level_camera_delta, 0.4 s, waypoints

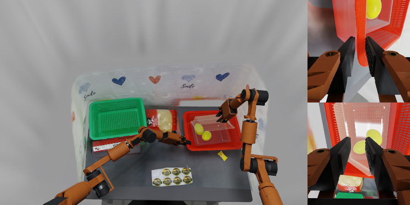R 387 1110 538, -6 99 14, 3 14 -99, 23. L 219 1230 431, 79 62 2, 62 -79 2, 16. Camera 1330, 1 87 50, 100 -2 0

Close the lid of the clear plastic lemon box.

R500578459492500500501 L500499500500501500496
